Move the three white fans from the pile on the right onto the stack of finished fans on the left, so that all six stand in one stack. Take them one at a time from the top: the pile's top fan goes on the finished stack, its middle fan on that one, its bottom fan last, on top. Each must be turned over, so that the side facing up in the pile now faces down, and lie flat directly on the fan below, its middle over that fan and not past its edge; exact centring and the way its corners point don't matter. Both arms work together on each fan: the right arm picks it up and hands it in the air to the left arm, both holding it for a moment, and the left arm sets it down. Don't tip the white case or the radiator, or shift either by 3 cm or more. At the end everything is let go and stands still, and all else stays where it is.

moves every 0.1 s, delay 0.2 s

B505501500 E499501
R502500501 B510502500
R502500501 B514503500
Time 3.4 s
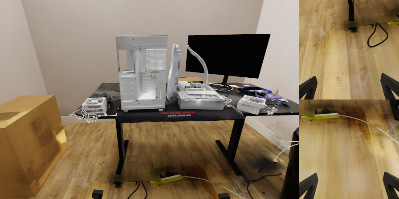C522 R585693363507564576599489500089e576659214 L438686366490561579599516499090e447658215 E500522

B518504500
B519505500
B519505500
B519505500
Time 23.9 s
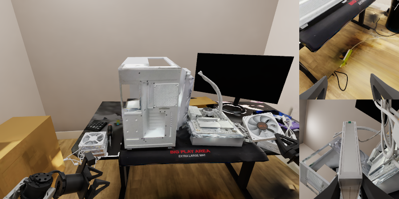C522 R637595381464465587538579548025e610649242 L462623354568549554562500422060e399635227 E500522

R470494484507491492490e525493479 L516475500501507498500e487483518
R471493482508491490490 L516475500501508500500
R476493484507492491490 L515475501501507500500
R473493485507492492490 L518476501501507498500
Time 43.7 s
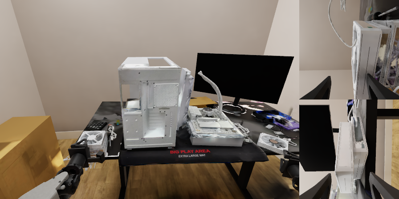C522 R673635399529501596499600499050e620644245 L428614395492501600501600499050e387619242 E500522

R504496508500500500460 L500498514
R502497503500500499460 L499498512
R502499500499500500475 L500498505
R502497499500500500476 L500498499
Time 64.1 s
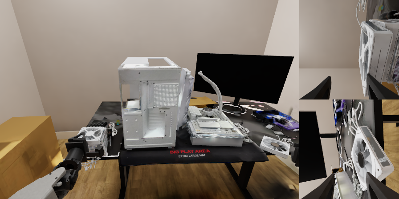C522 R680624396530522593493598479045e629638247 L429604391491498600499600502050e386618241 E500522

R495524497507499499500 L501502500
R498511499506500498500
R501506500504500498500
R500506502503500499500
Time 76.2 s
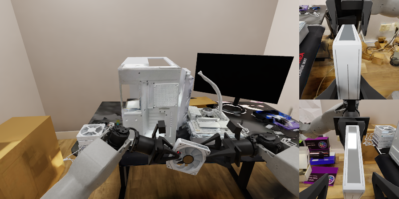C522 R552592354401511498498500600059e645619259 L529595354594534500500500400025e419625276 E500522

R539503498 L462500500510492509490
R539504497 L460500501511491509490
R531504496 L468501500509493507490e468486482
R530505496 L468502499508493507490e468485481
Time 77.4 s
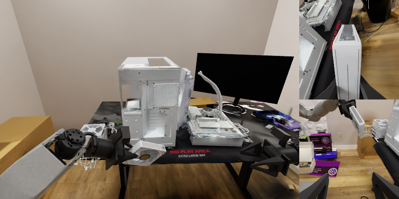C522 R587595349401511499499500600059e659610244 L491594355576551540522538410025e388612256 E500522

R507503497 L467503501508493508490
R502500499 L465503501509492509490
Re505491499 L469501501509493508490
Re506490499 L467502502509493508490
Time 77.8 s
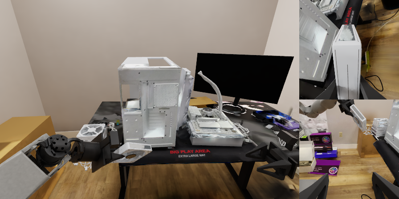C522 R590597347401511499499500600059e661609242 L477594355565552556527553420025e379606245 E500522

L464503503510492508490
R501496501 L469503502508493508490
L468506503507493509490
L466502506510492509490
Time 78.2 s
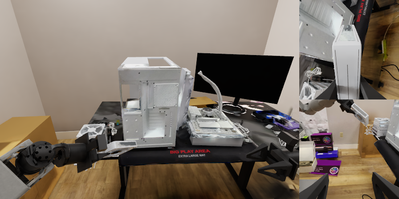C522 R591597346401511499499501600059e662607241 L463594357553550569529566430025e373599236 E500522

L469500507509493507490
Re505491499 L469504508508493508490e493489485
Re505490499 L467503512510493509490
R502498500 L471502512509493507490
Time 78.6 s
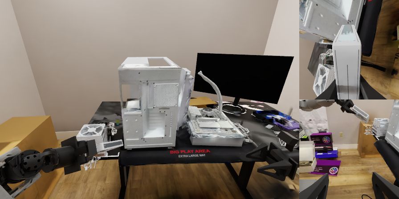C522 R590597347401511499499501600059e662607242 L453594359542546578528576441025e369594230 E500522

R501497500 L474505515507493507490
L471501522510492509490
L475497520510493507490
L478495525510492507490
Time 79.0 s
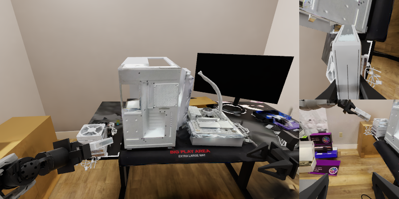C522 R591597347401511499499500600059e663605241 L441596365529539588523586455025e368593227 E500522

L480496531511491508490
L486494528510493506490
Re504492500 L488490530511493506490
Re504491500 L488490534512491508490
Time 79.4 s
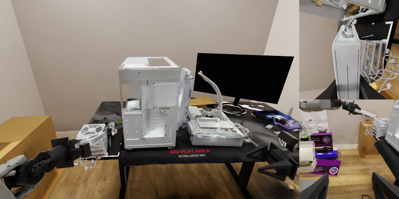C522 R591597346401511499499500600059e663605241 L433597375516530594518593467025e371597231 E500522

L492490531511493506490
R501497501 L495491526510494504490
L495492522509494505490
L497491520508494505490
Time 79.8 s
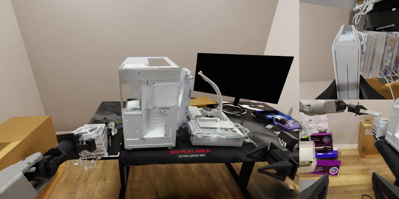C522 R591597347401511499499500600059e664603241 L429597386505519598511597481025e376605238 E500522

L499492516507495504490
L499492511506496503490
L498493509506497503490
Re503493500 L498494509506497504490
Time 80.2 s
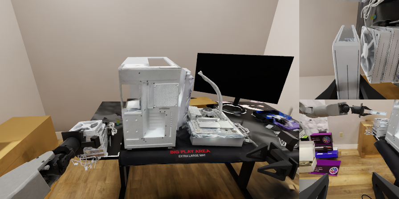C522 R590597346401511499499500600059e664603241 L429596393498512599507599489025e380609244 E500522

Re504492500 L498495509505496504490
L499495508505496503490
R500498500 L500492508506497503490
L499493507505497503490
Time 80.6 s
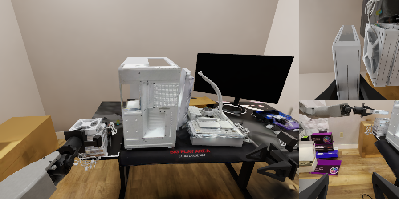C522 R591597346401511498499501600059e665602241 L428596396493506600503600494025e382611246 E500522

L499494504503498502490
L499494501
L499494500e503503500
L499494500e503503500
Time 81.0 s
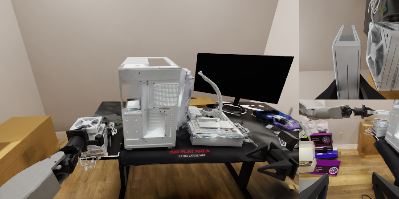C522 R591597347401511499499500600059e665602241 L429596397491504600501600496025e384612248 E500522

L500496500
hold
L500498500
L500498500
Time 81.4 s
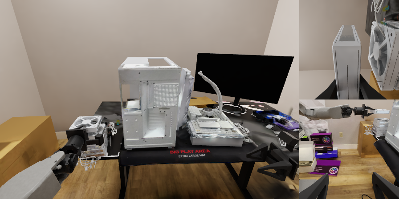C522 R591597347401511499499501600059e665601241 L428595397491502600501600498025e384613248 E500522

L499498500
L499498500
L499498500
L500498501
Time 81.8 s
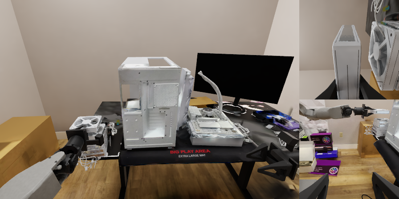C522 R591597347401511499499501600059e665601241 L428595397491502600500600498025e385613248 E500522

hold
hold
hold
L500498500
L500498500
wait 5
L501509503
L502519507
L504526508499501500490
L504531508
L503525504
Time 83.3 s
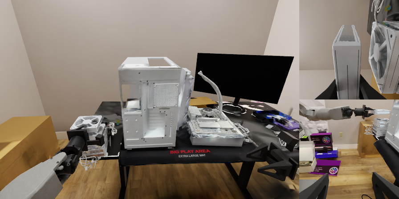C522 R591597347401511499499501600059e665601241 L428599400491501600500600499025e386615248 E500522

L502518501
L501511500
L500510500
L501508499500501500526
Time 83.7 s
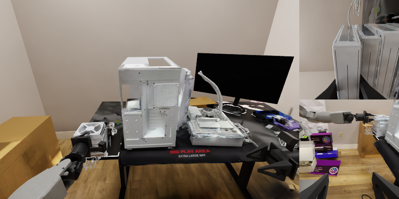C522 R591597347401511499499501600059e665601241 L429607401491502600500600498025e389618248 E500522

L501507499500501499526
L500507499499500499522
L500508499498500499505
L502510493
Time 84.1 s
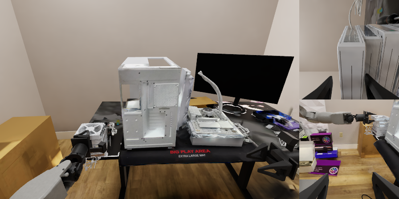C522 R591597347401511499499501600059e665601241 L429606401492498600500600502049e389619248 E500522

L503510488
L503510482
L500508480
L498508480
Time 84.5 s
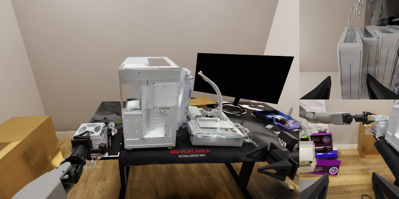C522 R591597347401511499499501600059e665601241 L431607398493499600500600501050e388619245 E500522

L499508481
L499509486497499500500
L499509490
L499505495e501502495
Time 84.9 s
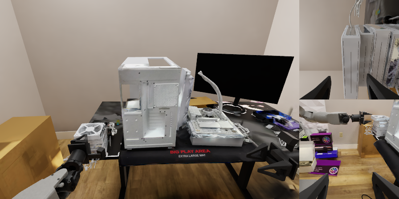C522 R591597347401511499499501600059e665601241 L431607392493498600500600502050e386618241 E500522

L499502497e502502497
L500496499
L502490500
L500489503
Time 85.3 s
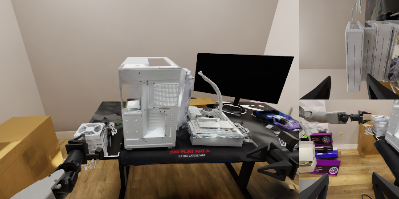C522 R591597347401511499499501600059e665601241 L430605390492499600500600501050e385617240 E500522

L498490506
L498496504
L499503501
L499507499
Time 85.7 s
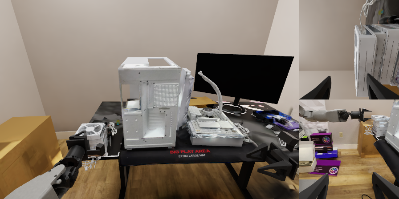C522 R591597347401511499499501600059e665601241 L431600391493499600500600501050e385616241 E500522

L499507499
L499507499
L499508499
L499505499
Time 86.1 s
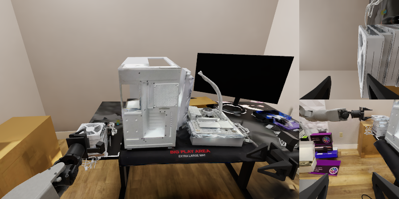C522 R591597347401511499499501600059e665601241 L431599392493499600500600501050e385616242 E500522

L499503500
hold
hold
hold
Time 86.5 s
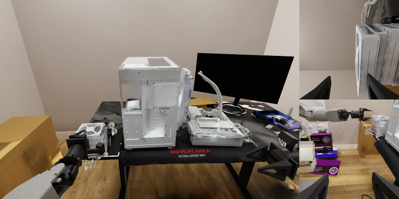C522 R591597347401511499499501600059e665601241 L431600391492500600500600500050e385616242 E500522

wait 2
L497499505
L494499511
L495499516
L499495519
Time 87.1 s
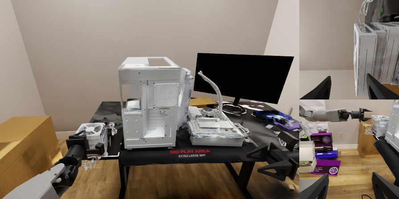C522 R591597347401511499499501600059e665601241 L429602392492501600500600499050e385616242 E500522

L502495520
L503496520
L502496516
L502495513
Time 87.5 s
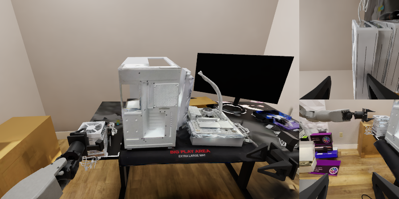C522 R591597347401511499499501600059e665601241 L427603400491501600500600499050e387617247 E500522

L503496505
L503496499
L503497488
L504497479
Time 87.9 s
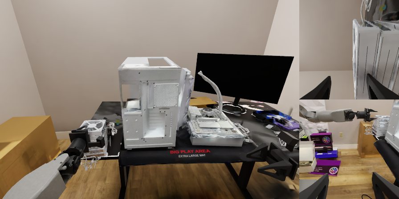C522 R591597347401511499499501600059e665601241 L427602403491501600500600499050e389617249 E500522

L503500469
L502502464
L502502472
L502502476
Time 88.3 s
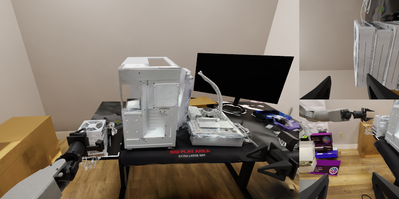C522 R591597347401511499499501600059e665601241 L429601392492500600500600500050e385616243 E500522

L502500478
L502496479e495499482
L502500482e497501484
L502503487
